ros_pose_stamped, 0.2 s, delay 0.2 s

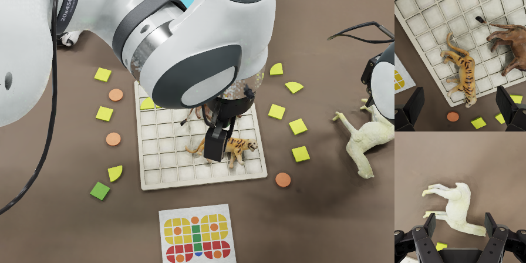R 441 -277 80, 0 -1 -100, -81 -59 0, 74. L 399 -15 78, -2 0 -100, 97 -24 -2, 88. Camera -2 1 860, 46 3 -89, 7 -100 0
right_pose: {position: {x: 0.4406, y: -0.2771, z: 0.0804}, orientation: {x: 0.891, y: -0.454, z: 0.002, w: 0.002}}
right_gripper: {position: 0.0739}
left_pose: {position: {x: 0.3993, y: -0.0150, z: 0.0782}, orientation: {x: -0.788, y: -0.616, z: 0.009, w: 0.005}}
left_gripper: {position: 0.0876}

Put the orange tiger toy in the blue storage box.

right_pose: {position: {x: 0.4407, y: -0.2749, z: 0.0784}, orientation: {x: 0.890, y: -0.455, z: 0.002, w: 0.000}}
right_gripper: {position: 0.0742}
left_pose: {position: {x: 0.4053, y: -0.0195, z: 0.0784}, orientation: {x: -0.786, y: -0.619, z: 0.001, w: 0.001}}
